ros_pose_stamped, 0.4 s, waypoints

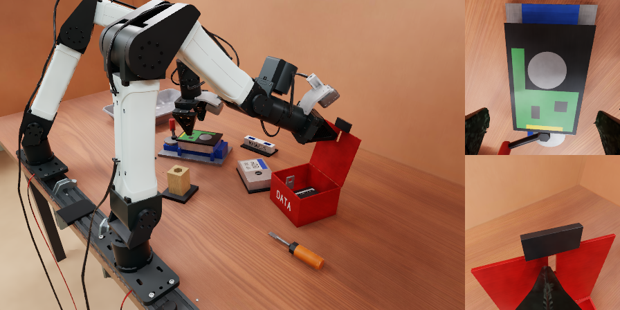R 464 -349 177, 73 -54 -43, -59 -81 1, 0. L 379 42 101, 7 -3 -100, -87 -49 -5, 91. Camera -183 -695 521, 60 62 -50, 72 -70 0
right_pose: {position: {x: 0.4640, y: -0.3494, z: 0.1770}, orientation: {x: 0.804, y: -0.259, z: 0.508, w: 0.169}}
right_gripper: {position: 0.0000}
left_pose: {position: {x: 0.3793, y: 0.0422, z: 0.1012}, orientation: {x: -0.862, y: 0.506, z: -0.038, w: 0.006}}
left_gripper: {position: 0.0910}

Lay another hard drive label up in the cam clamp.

right_pose: {position: {x: 0.4839, y: -0.3547, z: 0.1770}, orientation: {x: 0.805, y: -0.249, z: 0.514, w: 0.161}}
left_pose: {position: {x: 0.3793, y: 0.0420, z: 0.1018}, orientation: {x: -0.862, y: 0.505, z: -0.040, w: 0.005}}
